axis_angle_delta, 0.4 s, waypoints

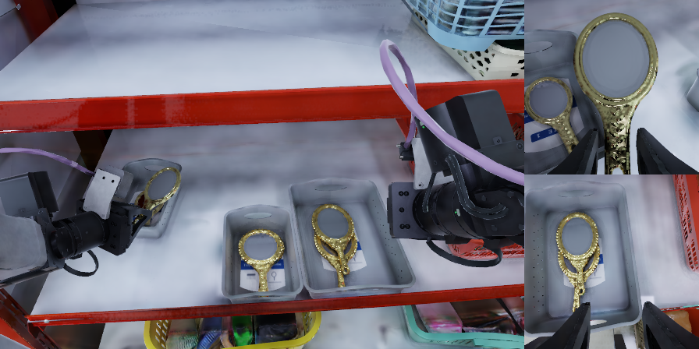R 251 -178 201, 65 1 -76, 1 -100 0, 34. L 322 254 107, 79 -41 -47, -43 -90 6, 25. Camera -85 3 567, 75 5 -66, 5 -100 -2

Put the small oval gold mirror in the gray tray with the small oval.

right rotation: 0.36 0.77 0.52 0.1; gripper: 3.4
left position: 1.0 0.4 1.2; rotation: 0.38 -0.92 -0.03 3.9; gripper: 0.0
